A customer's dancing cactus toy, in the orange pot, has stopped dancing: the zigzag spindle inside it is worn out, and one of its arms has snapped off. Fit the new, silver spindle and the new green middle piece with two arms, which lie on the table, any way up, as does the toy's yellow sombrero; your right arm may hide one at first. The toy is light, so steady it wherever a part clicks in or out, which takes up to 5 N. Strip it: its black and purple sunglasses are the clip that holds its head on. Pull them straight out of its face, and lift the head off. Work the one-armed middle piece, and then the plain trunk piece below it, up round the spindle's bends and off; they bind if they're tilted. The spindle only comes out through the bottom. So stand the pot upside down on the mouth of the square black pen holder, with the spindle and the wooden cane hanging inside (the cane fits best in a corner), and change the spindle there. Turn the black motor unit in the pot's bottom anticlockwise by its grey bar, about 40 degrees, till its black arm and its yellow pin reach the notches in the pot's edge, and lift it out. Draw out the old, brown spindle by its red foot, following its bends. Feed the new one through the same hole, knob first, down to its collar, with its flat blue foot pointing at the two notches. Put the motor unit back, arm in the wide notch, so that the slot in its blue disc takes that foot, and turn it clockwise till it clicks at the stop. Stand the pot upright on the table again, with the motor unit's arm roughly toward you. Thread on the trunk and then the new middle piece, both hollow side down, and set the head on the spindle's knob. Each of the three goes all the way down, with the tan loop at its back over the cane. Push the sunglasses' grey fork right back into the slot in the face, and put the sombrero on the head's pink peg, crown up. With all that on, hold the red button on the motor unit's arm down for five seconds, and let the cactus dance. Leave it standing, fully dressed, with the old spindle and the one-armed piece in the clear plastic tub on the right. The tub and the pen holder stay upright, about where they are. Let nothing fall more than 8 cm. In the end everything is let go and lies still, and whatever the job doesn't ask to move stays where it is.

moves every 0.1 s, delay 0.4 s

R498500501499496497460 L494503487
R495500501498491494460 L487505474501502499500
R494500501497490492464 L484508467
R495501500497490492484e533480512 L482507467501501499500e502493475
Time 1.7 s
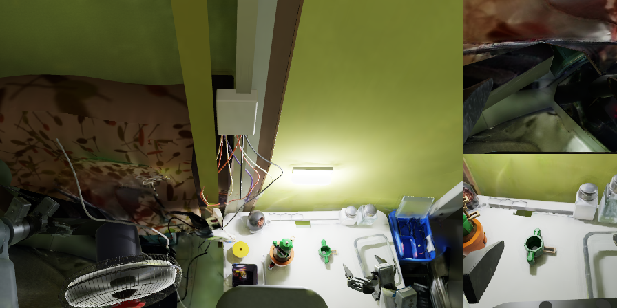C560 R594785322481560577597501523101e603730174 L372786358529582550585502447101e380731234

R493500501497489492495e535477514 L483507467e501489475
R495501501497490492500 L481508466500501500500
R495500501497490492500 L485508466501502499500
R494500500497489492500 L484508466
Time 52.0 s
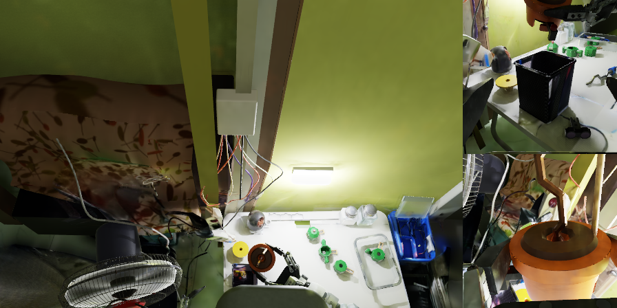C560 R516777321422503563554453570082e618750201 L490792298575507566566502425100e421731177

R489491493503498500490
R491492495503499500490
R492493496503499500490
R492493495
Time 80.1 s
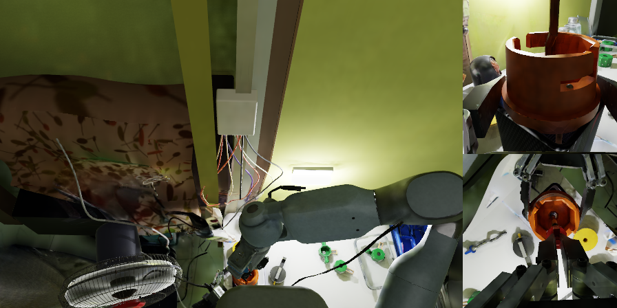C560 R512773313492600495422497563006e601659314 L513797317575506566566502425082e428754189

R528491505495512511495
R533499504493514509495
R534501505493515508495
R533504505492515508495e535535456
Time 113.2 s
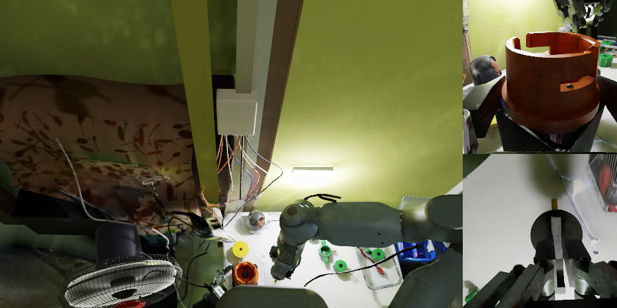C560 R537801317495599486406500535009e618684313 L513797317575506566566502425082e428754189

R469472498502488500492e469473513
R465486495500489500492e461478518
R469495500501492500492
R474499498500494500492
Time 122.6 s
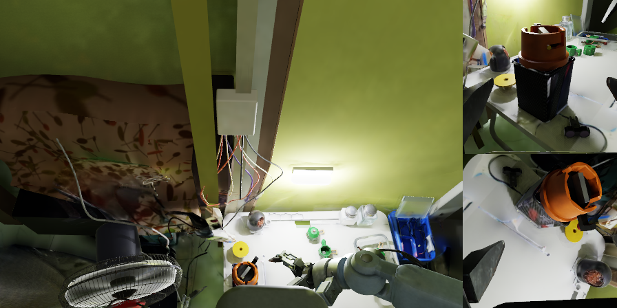C560 R532785309442579519449447568101e651692258 L491793297575507566566502425101e419731178

L500497501
L500498501
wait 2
R501501501e500500499
R505502503500502500500e501499495
R510504507500503501500e501499490
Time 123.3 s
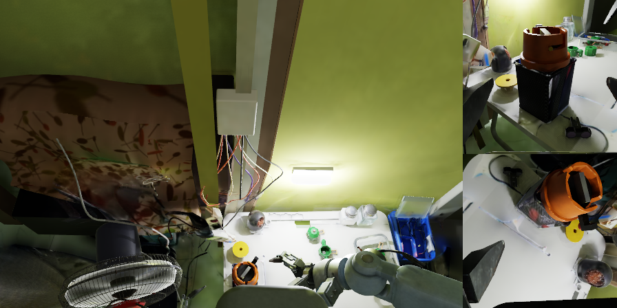C560 R532785309442579519450447568101e651693257 L490793298575507566566502425101e420731177

R515505509500504502500e501499484
R520507512500506503500e502501480
R522508512500506505500e501503476
R522510512499507507500e501507475
R520511511499508508500e500511474
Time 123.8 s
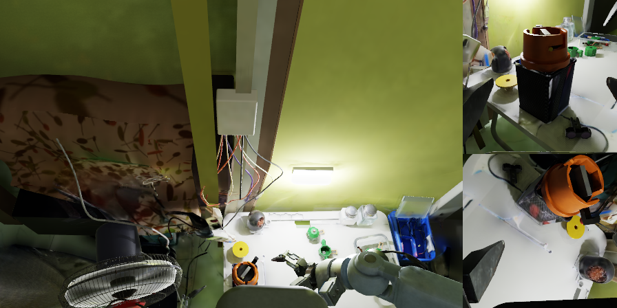C560 R536787311441578520453446570101e651693253 L490793298575506566566502425101e420731177

R517511508499507509500e499514474
R512510505499507511500e498520474
R506510503499506514500e496528473
R497509501500505516500e495531478
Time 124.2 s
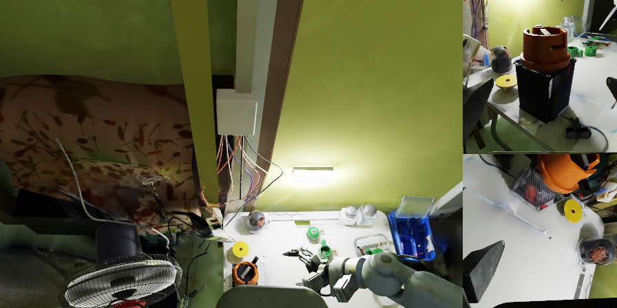C560 R543790315435572525465443574101e652696243 L490793298575506566566502425101e420731177

R492507500500504516500e494531485
R485505497499502517500e493533489
R479504496499501517500e493534495
R476503494500500516500e492532499
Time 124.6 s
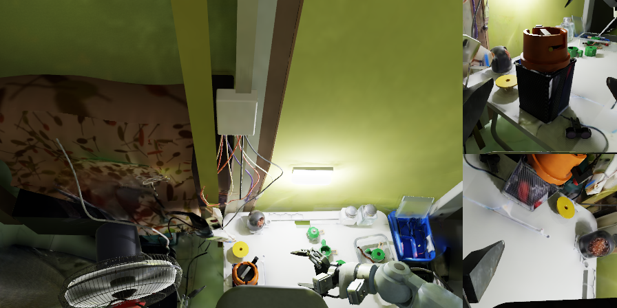C560 R545793316426561529480439577101e651704235 L490792298575506566566502425101e420731177

R474501492500498515500e492530502
R474499493499497513500e492528505
R476497494500497511500e493524507
R479496494500498510500e494518507
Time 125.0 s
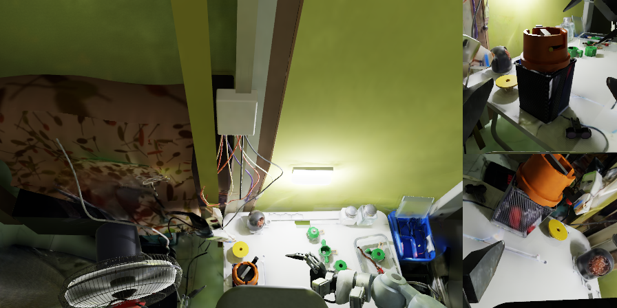C560 R537794314414541531498437578101e648717231 L490792298575506566566502425101e420731177

R485498495500498507500e496513507
R492500497500498504500e497508505
R497500501e499503502
hold
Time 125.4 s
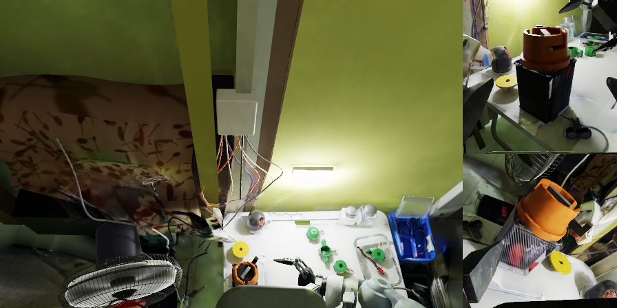C560 R527793310407524527507438578101e645727232 L490792298575506566566502425101e420731177

hold
hold
hold
R500500500522496494500
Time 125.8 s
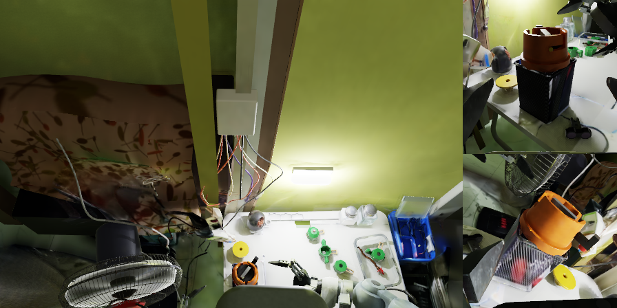C560 R524793309405519525508439579101e644731233 L490792298575506566566502425101e420731177

R500500500545492488500
R500496501553491488500
R500495501558490487500
R500496500562489485500e502496501
R500496499566488484500e506491507
R498494494567485484500e505492506
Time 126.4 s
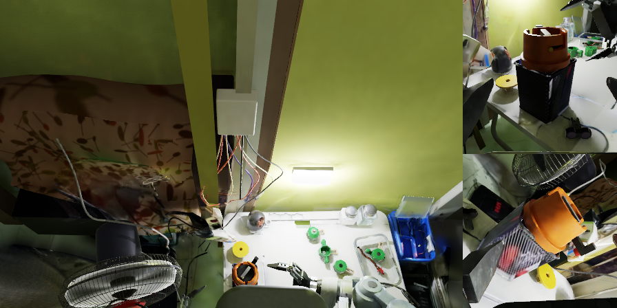C560 R524794309405519525497415552101e642733231 L490792298575506566566502425101e420731177

R497494493565485484500
R498496495561487485500
R498496498553489487500
R499497499550490487500
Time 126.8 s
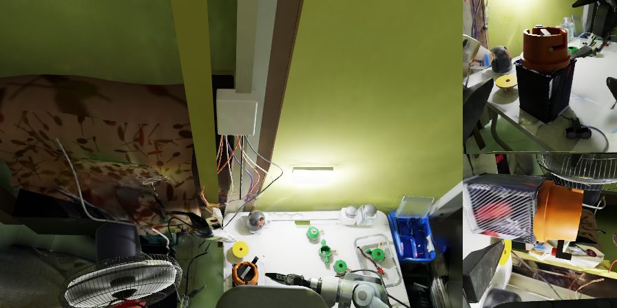C560 R525794311405517527477405479101e641734228 L490792298575506566566502425101e420731177

R500497501551491488500
R492503502531497500500
R484511504510502512500
R483518502503502514500
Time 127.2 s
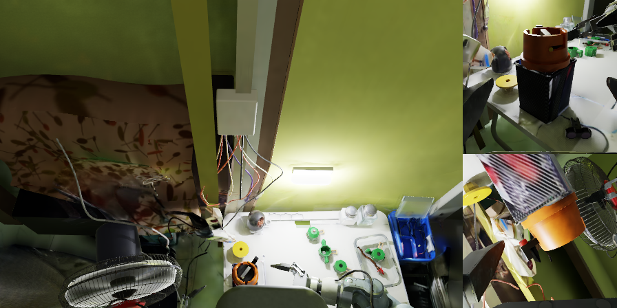C560 R524794310404515523474473407101e640736228 L490792298575506566566502425101e420731177

R486517504503502513500
R486511506502502507500
R485506506e481519494
R487499505e485514494
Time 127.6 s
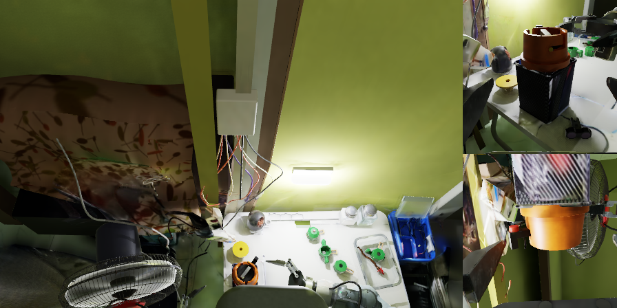C560 R519795310403501524476499403101e635744226 L490792298575506566566502425101e420731177

R490497504
R494499502
R495499502
R494499502
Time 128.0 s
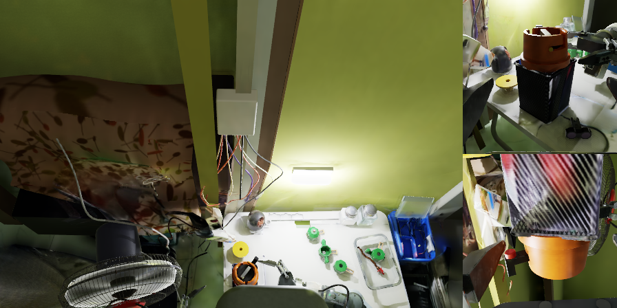C560 R513799312404492526474499403101e626755225 L490792298575506566566502425101e420731177

R493499501e491507496
R493498502e490507496
R495498502
R496499501
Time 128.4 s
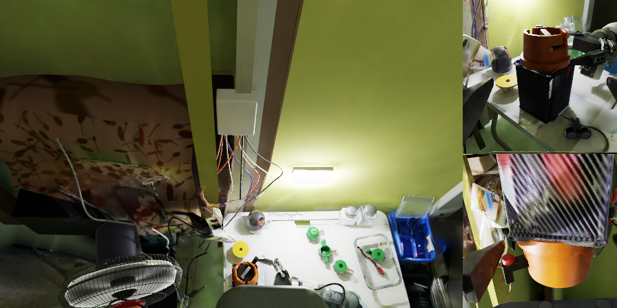C560 R510798313404492526474499403101e623758224 L490792298575506566566502425101e420731177

R496499501
R497499501
hold
hold
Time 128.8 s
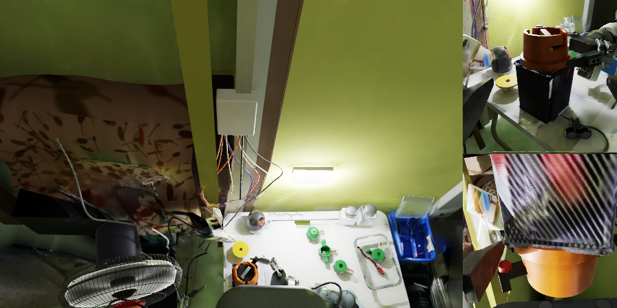C560 R508798313404492526474499403101e621760223 L490792298575506566566502425101e420731177

hold
R500499500500500500460
R500499500500500500460
R500500500500500500460
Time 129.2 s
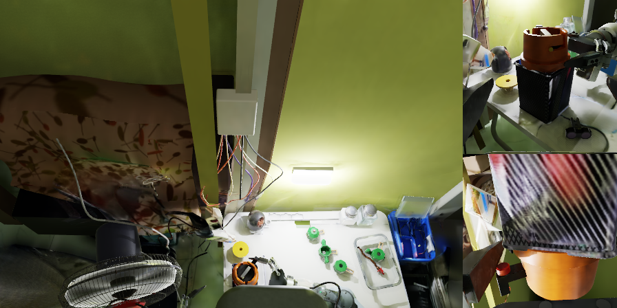C560 R507798314404492526474499403101e620760223 L490792298575506566566502425101e420731177

R500500500500500500460
R500500500500500500460
R500500500500500500460
hold
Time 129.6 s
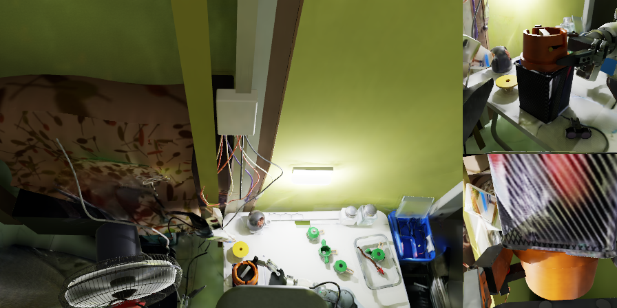C560 R507798314404492526474499403082e620760223 L490792298575506566566502425101e420731177

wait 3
R500494500
R500487500
R500474500
R500465500
R500458500
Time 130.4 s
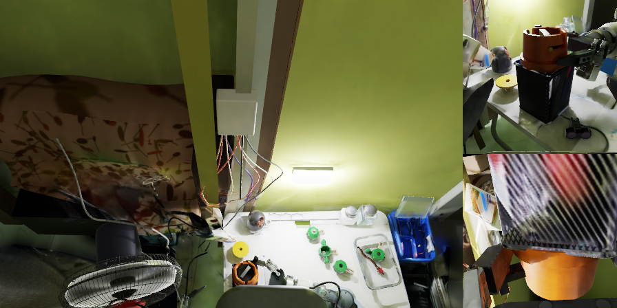C560 R507798314404492526474499403082e621760223 L490792298575506566566502425101e420731177

R499456499
R499456499
R499456499
R499472499478498507490
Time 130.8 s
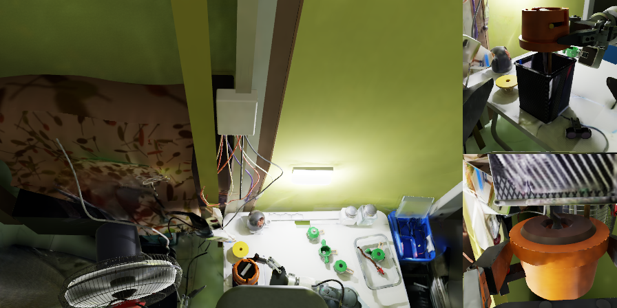C560 R507789314404493526474499403082e624756222 L490792298575506566566502425101e420731177

R499488499456497514490e513489511
R498500497449496515490e510492511
R499501497449497515490
R499500498449497515490
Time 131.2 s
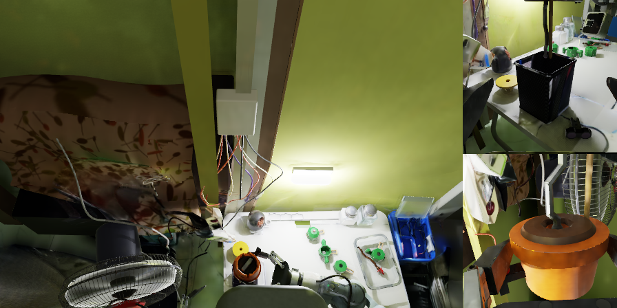C560 R508772314404492527475484405082e630749223 L490792298575506566566502425101e420731177

R499499498449497516490
R499499499450497516490
R500500500450497515490e509493511
R501500500449497515490e516485520
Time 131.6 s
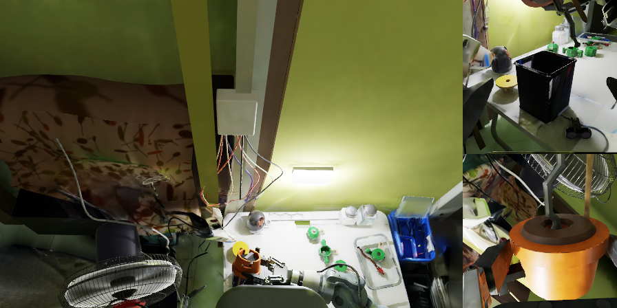C560 R507772314404493529490417446082e633747226 L490792298575506566566502425101e420731177

R500501498448496515490
R499500497446496516490
R499500497444496517490e516481527
R509504508460503514490e513483516
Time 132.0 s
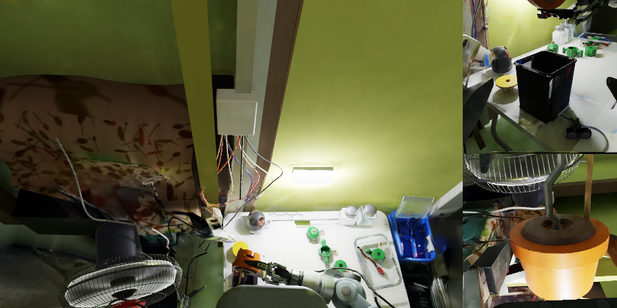C560 R507771314405495531511402518082e635745228 L490792298575506566566502425101e420731177

R520509519476510509490e508487503
R515509513492507503490
R516506515495509503490
R522506523493513504490
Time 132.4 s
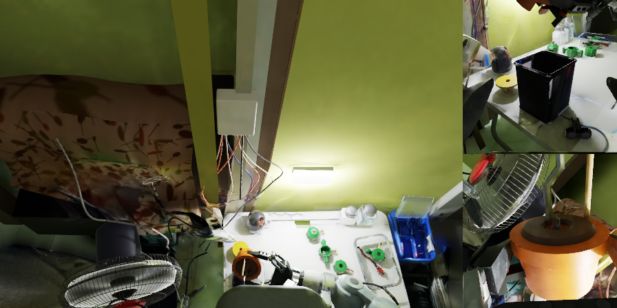C560 R508771315405496532526432568082e639740234 L490792298575506566566502425101e420731177

R517507516495509502490
R517506517495509502490
R523506524493513504490
R517505517495510502490
